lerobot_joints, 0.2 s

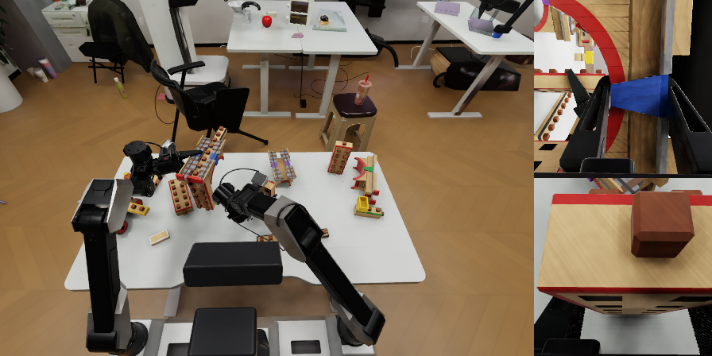R joints 49 140 -116 54 -57 74, 411 -82 101, 73 -47 -50, -54 -84 1, 63. L joints -2 132 -79 -55 -72 -92, 486 143 211, 31 -95 0, 1 1 100, 38. Camera -86 -54 804, 62 -4 -78, -4 -100 1
{"right_j1.pos": 48.9, "right_j2.pos": 140.3, "right_j3.pos": -116.4, "right_j4.pos": 54.1, "right_j5.pos": -57.5, "right_j6.pos": 74.1, "right_grip.pos": 67, "left_j1.pos": -1.8, "left_j2.pos": 132.0, "left_j3.pos": -78.7, "left_j4.pos": -55.5, "left_j5.pos": -71.7, "left_j6.pos": -92.5, "left_grip.pos": 41}

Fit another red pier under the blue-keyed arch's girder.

{"right_j1.pos": 49.1, "right_j2.pos": 140.0, "right_j3.pos": -114.3, "right_j4.pos": 51.9, "right_j5.pos": -57.9, "right_j6.pos": 74.2, "right_grip.pos": 23, "left_j1.pos": -1.8, "left_j2.pos": 132.0, "left_j3.pos": -78.7, "left_j4.pos": -55.5, "left_j5.pos": -71.7, "left_j6.pos": -92.5, "left_grip.pos": 0}
